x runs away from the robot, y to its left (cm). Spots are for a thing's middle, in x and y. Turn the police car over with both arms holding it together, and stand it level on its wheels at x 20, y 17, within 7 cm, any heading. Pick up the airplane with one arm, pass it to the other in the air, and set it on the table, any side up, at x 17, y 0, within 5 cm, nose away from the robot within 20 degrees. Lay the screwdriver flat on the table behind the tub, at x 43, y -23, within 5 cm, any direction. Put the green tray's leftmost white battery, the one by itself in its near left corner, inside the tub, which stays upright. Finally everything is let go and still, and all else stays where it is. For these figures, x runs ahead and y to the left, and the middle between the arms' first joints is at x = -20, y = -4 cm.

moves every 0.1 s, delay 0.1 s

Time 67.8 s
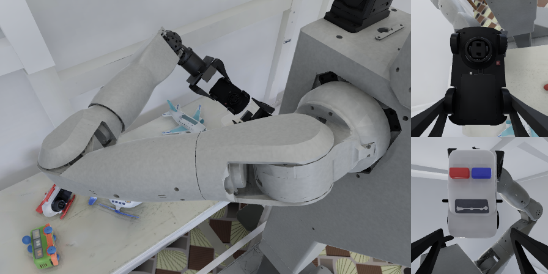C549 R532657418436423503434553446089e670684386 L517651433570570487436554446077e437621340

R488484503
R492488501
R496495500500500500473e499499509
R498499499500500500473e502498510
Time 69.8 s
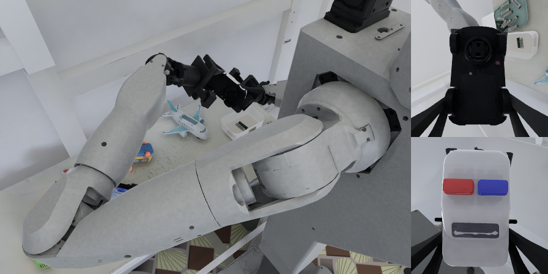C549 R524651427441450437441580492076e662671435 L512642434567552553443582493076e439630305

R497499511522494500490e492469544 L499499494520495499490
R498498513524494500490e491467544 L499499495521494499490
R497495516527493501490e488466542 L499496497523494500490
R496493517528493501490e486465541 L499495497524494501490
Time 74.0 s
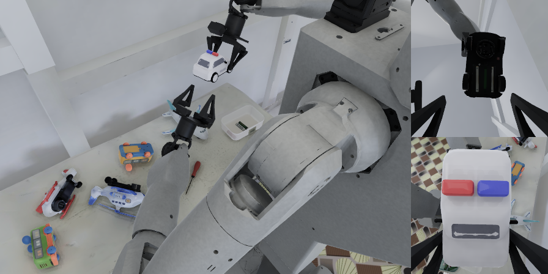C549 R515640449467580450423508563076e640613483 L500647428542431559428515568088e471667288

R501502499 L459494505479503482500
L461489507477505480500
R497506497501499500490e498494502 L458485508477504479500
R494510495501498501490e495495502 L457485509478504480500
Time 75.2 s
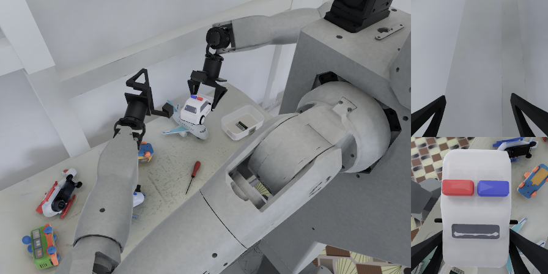C549 R499672433478582448411505545076e619623480 L457639435517476596496597525088e453639275

R468553463502488501490e454534479 L466498506485503481500
R470555461500489500490 L464492505488503482500
R472557460501489499490 L464490505489503483500
R470555461502489500490 L464491505489504483500
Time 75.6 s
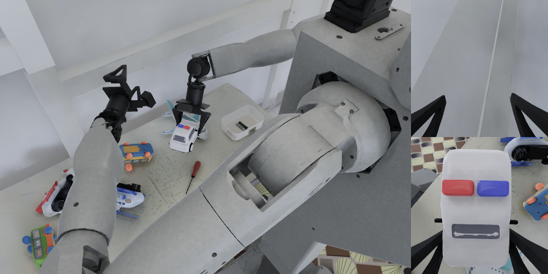C549 R487693422485584448405502531076e602634473 L445639437519490598525597505088e450634276

R470552462501489500490 L465492504490504483500
R470551462501489501490e457534460 L465491504491504482500
R475547468501491501490e467535460 L469493503492504483500
R482547470500493500490 L471493503493505485500
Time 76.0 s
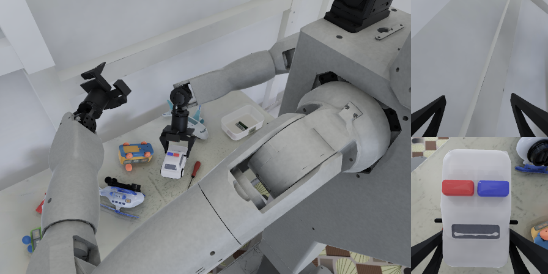C549 R475713411491586450401500517076e586643462 L432637437524499597549586489088e447632280

R493539479499496499490 L479494504496504490500
R496529488 L485494504498502493500
R497515495e498515485 L495495503499501496500
R498511500e501514488 L499497502
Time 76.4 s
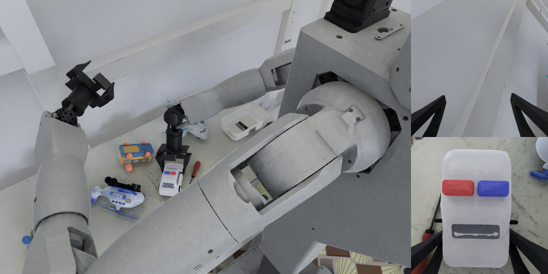C549 R472727404495586449401501511076e579651453 L424636438527500596560578483088e446632284

R500506496499499500514 L500498501
R503505494500499499514 L500498501
R502502496500499499511 L500498501
R501501497 L500498501
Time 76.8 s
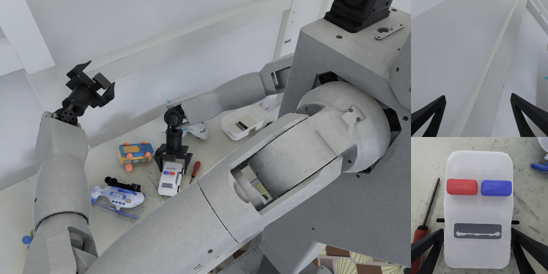C549 R472729405494586449401501512088e580654451 L424636438528500596561577482088e446633284

R500502497 L500498501
R500502497
R500501498
hold
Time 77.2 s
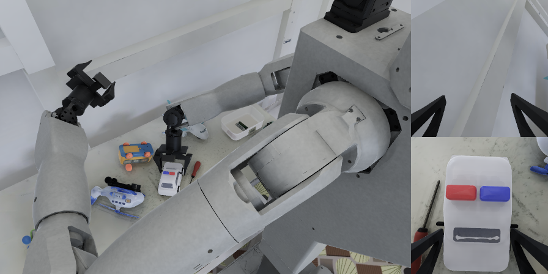C549 R472729404495586448401501511088e579654450 L424636438528500596561577482088e446633284

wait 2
R501497501
R501493503
R501481506
R500471508
R504460517503502500500e512488518
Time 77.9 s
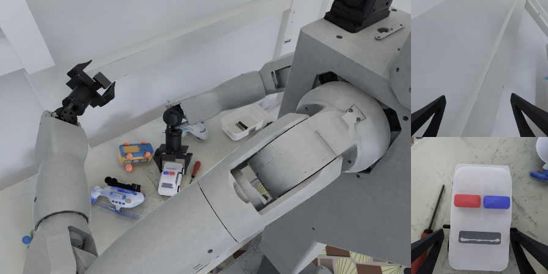C549 R473725404496585448401501510088e580653452 L424636439528501596561577482088e446633284

R509453524506503500500e517484523
R523456526511505499460
R533462529516507498460
R541482524519508497469
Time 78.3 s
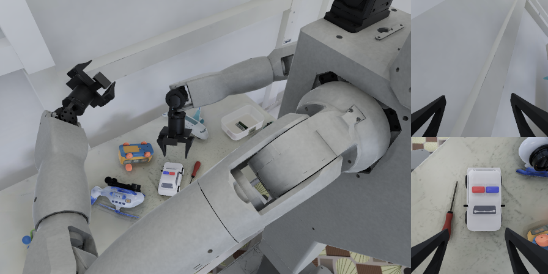C549 R478708411494591458401501516064e586647460 L424636439528501596561577482088e446633284

R543500520519509496490
R536516509514507497500
R527522503510504498500e517511499
R513516502506502499500e510515494
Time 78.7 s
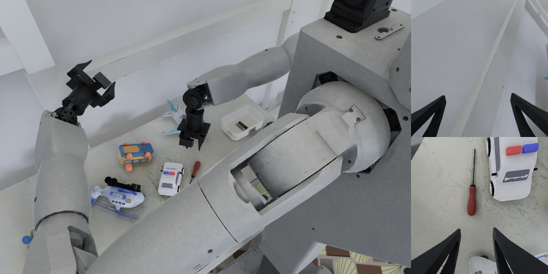C549 R493709418495598481404501527043e596641468 L424636439528501596561577481088e446633284

R506512497
R502505496
hold
hold
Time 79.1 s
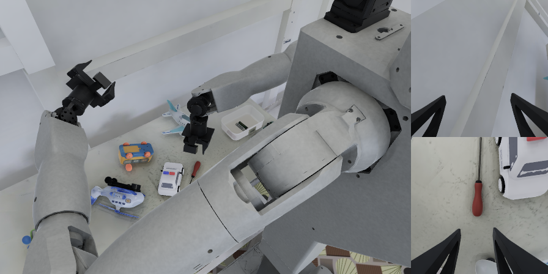C549 R496713418497599484404501528043e598645466 L424636439528501596561577481088e446633284

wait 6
R500503500
R500506499
R500514496500501500500
R501522493e503519487
R502530491e503525483
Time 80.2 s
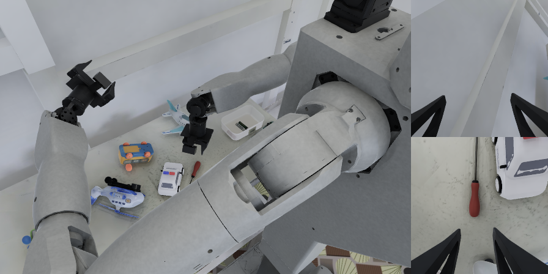C549 R494715418495599485404499529043e598647465 L424636439528501596561577481088e446633284

R503536489498501499500
R502533490
R501528493
R501519495
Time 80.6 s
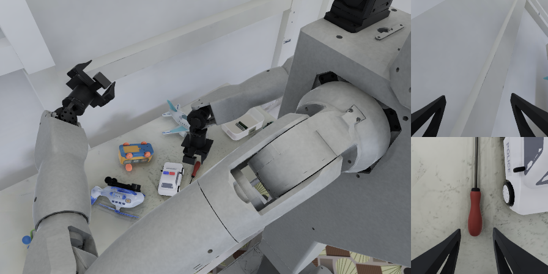C549 R494727415495599484405500530043e599655459 L424636439528501596561577481088e446633284

R501512497e502512490
R501507498500500499466e502510492
R502505497499500499466
R503503497500500499479
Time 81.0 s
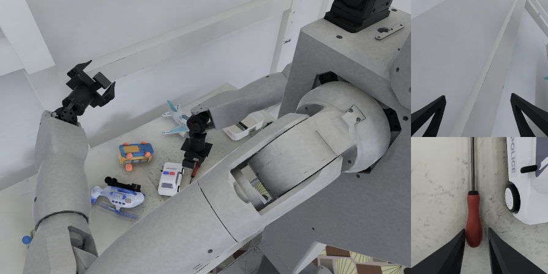C549 R493731415495599485405499530026e599658456 L424636439528501596561577481088e446633284

R502502498500500499488
R502496499500500499488
R502490498500500500488
R501481500e503498503
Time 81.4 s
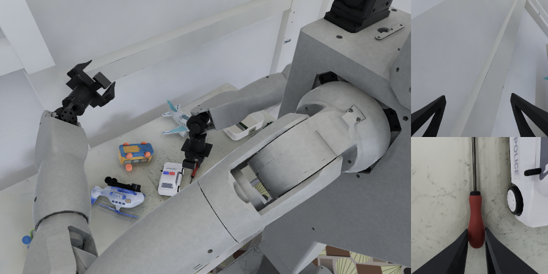C549 R494730414495599484405500530022e599658456 L424636439528501596561577481088e446633284

R500473501e502495505
R499476503
R501482503
R501491503
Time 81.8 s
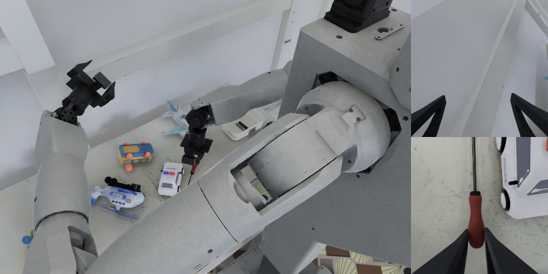C549 R494722413495599484404500530022e599657457 L424636439528501596561577481088e446633284

R501496503
R501499502
R501500502
hold
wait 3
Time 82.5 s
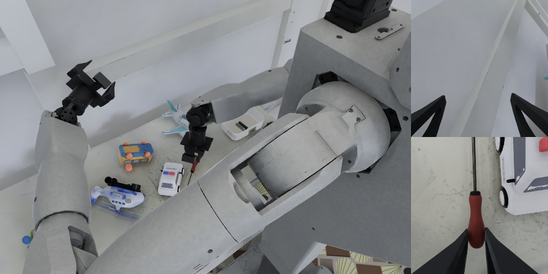C549 R494720413495599484405500530022e599656458 L424636439528501596561577481088e446633284

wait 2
R503499507
R506498514
R515495533500501499490
R522493548500503499490
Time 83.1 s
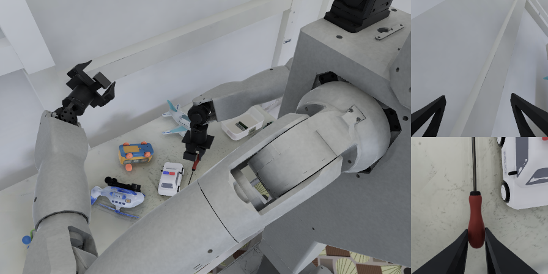C549 R496720416495599484405500530022e602655460 L424636439528501596561577481088e446633284

R527493564500504500490
R531494572501504500490
R533497574501504499490
R531498572501504499490e538488511
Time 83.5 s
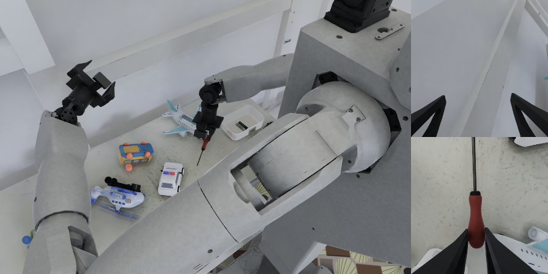C549 R506717439495599484406500533022e615649467 L424636439528501596561577481088e446633284

R529499573500504500490e534490508
R529501572500504500490
R531505569500504499490
R530506571500504499490
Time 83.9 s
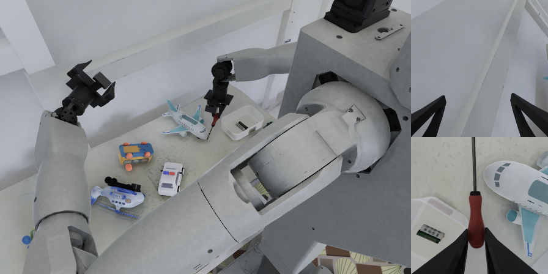C549 R517715467494599484407500537022e627644471 L424636439528501596561577481088e446633284

R526505573500504500490
R522504575501504500490
R521507571501504500490
R520510566500503500490e495501500
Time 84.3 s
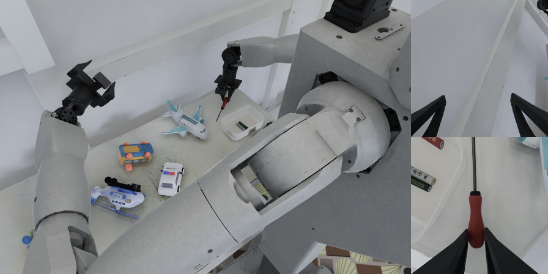C549 R527718495494599485409501541022e632641473 L424636439528501596561577481088e446633284

R515517550e491506497
R511524536500503499490
R504531510
R498531498
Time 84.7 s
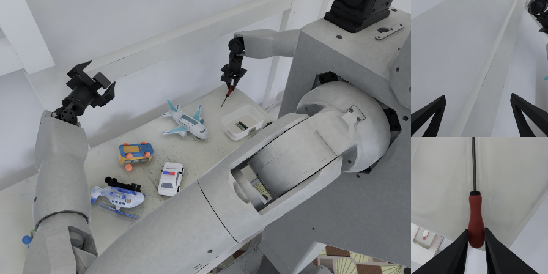C549 R534723516493599486411501545022e630641473 L424636439528501596561577481088e446633284

R497523494
R499517496
R500508498500499500517
R501504499500499500517
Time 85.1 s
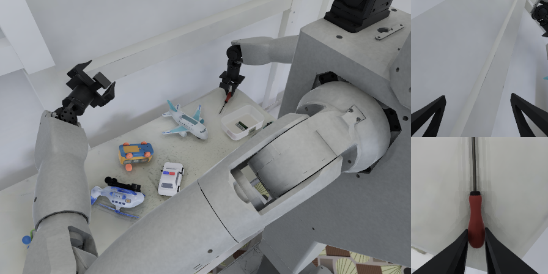C549 R532730515494599485410501544023e627644471 L424636439528501596561577481088e446633284

R501503498500500500513
R500503499
R500502499
R501503498
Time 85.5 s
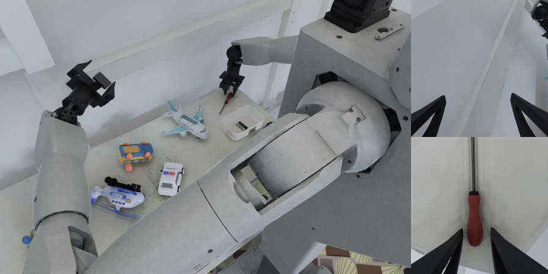C549 R532730515493599485410501544036e626644471 L424636439528501596561577481088e446633284

R501502499
R501502499
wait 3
R500496500
R500491500
R500478500
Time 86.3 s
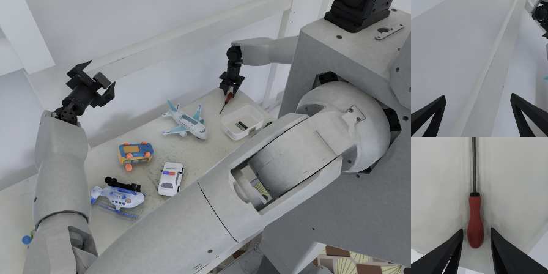C549 R532730514493599485410501544036e627644471 L424636439528501596561577481088e446633284

R501468501
R504462496502495502500
R506461491505490503500
R516473476507482503500
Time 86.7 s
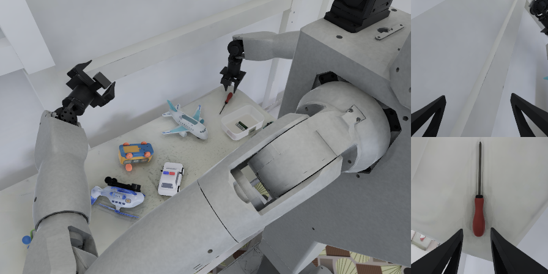C549 R532720511493599486408499540036e633640473 L424636439528501596561577481088e446633284

R521483467508477503500
R528493457509473503500
R530497453510471502500
R531497450509470502493e544495490
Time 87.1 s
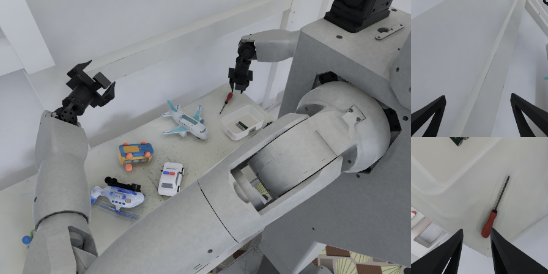C549 R539713498491600497401492506036e648636473 L424636439528501596561577481088e446633284

R529495450509470502493e542496488
R529497449508470503500
R529497448508469502500
R530497449507470501500
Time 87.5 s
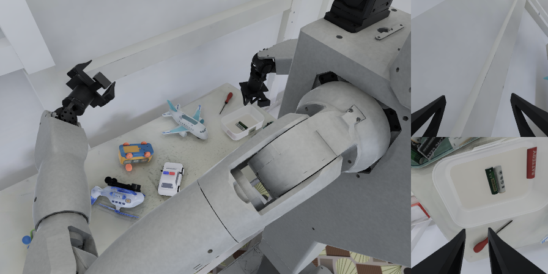C549 R549712478487599506408490461030e663633469 L424636439528501596561577481088e446633284

R529495450507470501500
R528494452506470502500
R528495452506471502500
R528497454505473501500
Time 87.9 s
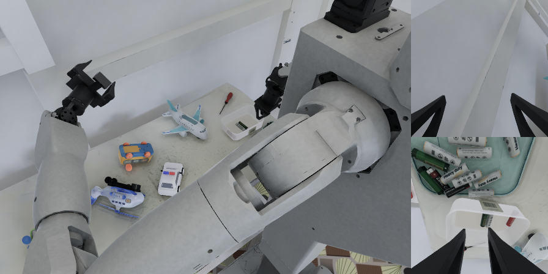C549 R559710458480598510434495425030e675629465 L424636439528501596561577481088e446633284

R525497456504474501500
R522499460504476501500
R520501465504478501500
R514506473502484501500
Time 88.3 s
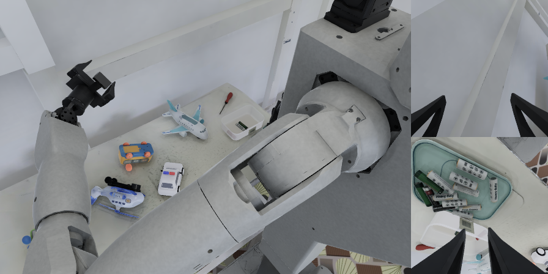C549 R568710441475596509466500406030e683626461 L424636439528501596561577481088e446633284

R509509480501488501500
R504509491501494500500
R501508497e501507496
R499505499e501506496
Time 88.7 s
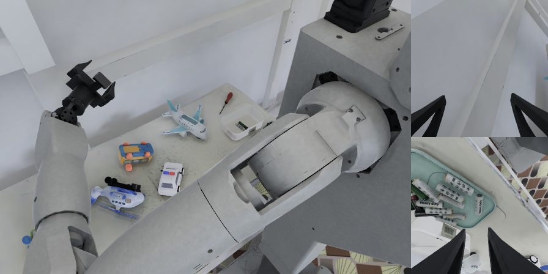C549 R571713433473596506480501402030e686625459 L424636439528501596561577481088e446633284

R500503499
R501501498
hold
hold
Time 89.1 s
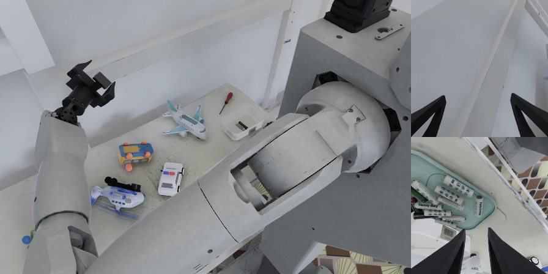C549 R571714433473596507480501402030e686627458 L424636439528501596561577481088e446633284

R499503500
R497506501
R494515500
R492521499
R491528499
R489531499499501500500
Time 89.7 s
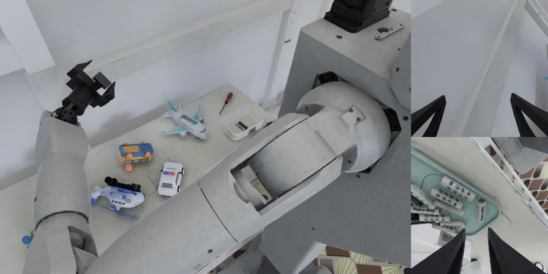C549 R569720434473596507480502402030e683631459 L424636439528501596561577481088e446633284

R490530500
R491527499
R494518499e495514495
R496511499e498511494
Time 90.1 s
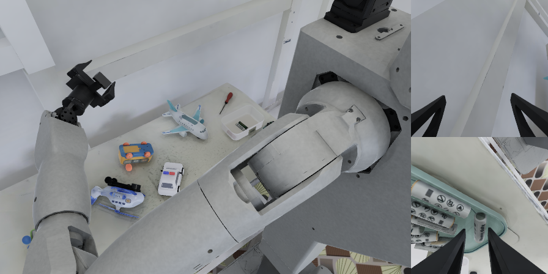C549 R566731435474596507479502402030e678636459 L424636439528501596561577481088e446633284

R499507498500500500476
R502506498500500500476
R503505500500500500488
R503505503501501499494
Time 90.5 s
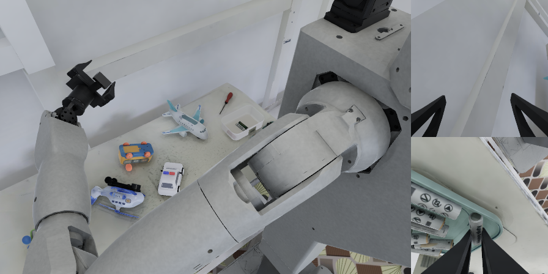C549 R564731433472596505480500402013e678639458 L424636439528501596561577481088e446633284

R503499503501501499494
R503494502501501499494
R503483503
R501473501
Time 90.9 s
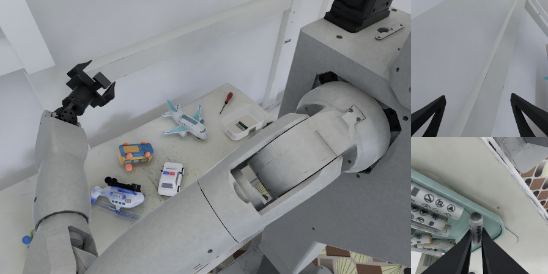C549 R565731434473596507479501402013e678638458 L424636439528501596561577481088e446633284

R499474502
R498479505
R499490503
R500496502
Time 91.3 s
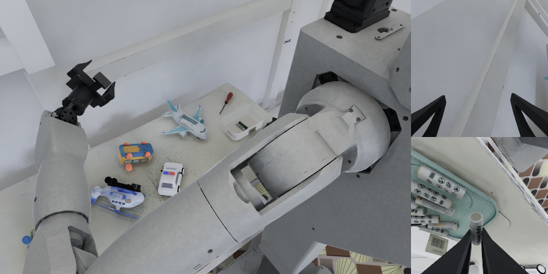C549 R565723433473596506479500402013e680636458 L424636439528501596561577481088e446633284

R499498502
R499498502
R499498502
R499498502
R499498502
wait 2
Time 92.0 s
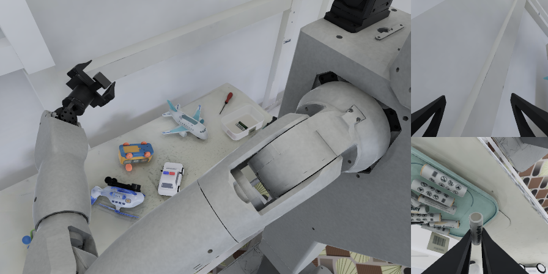C549 R565722433473596506479501402013e680635458 L424636439528501596561577481088e446633284

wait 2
R498498503500503500490
R497496507500505499490
R493493514500510498490
R491491518499513497490
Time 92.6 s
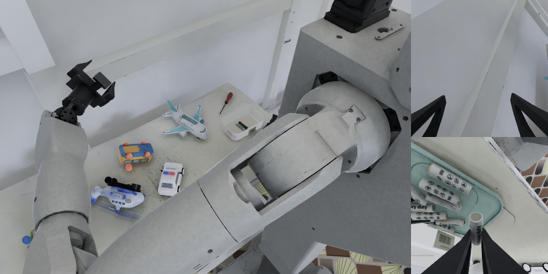C549 R565721436475597508474501404013e679635459 L424636439528501596561577481088e446633284

R485491524498516497490e483500512
R483492527497518496490e479499514
R481492536497519495490
R479493539496519495490
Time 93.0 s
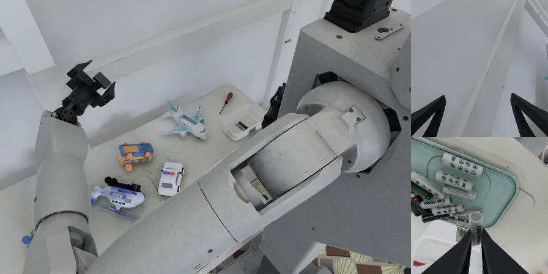C549 R562717446484598509451500413013e674635462 L424636439528501596561577481088e446633284

R480498540494519494490
R480501541493519493490
R480506542493518492490
R479510542493517491490
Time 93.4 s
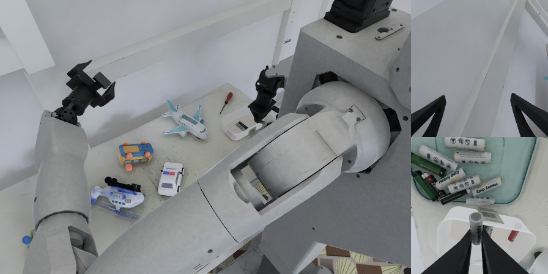C549 R555717462496600502429499429013e664637466 L424636439528501596561577481088e446633284

R483518534493513493490
R485523526494509495490
R492524512497504497490e481505503
R496524502e488504501
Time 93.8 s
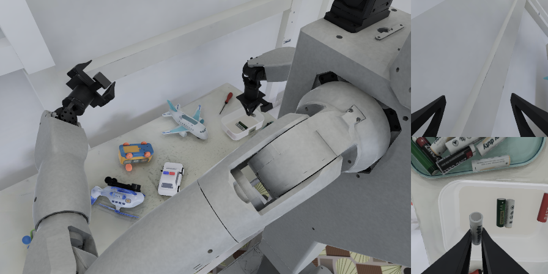C549 R550723475505600494418501442013e653639469 L424636439528501596561577481088e446633284

R498517498
R497511499
R499507499500501500514
R501504498500501500514
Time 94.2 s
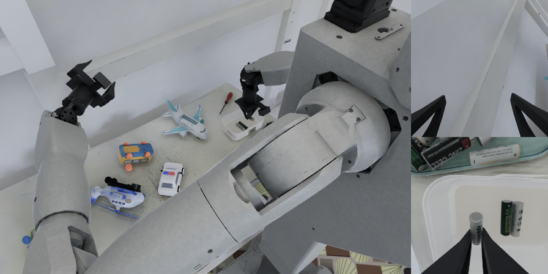C549 R549728476506600494418501442013e650640470 L424636439528501596561577481088e446633284

R501503497500500500512
R500503498e498497502
R500502498e498497502
hold
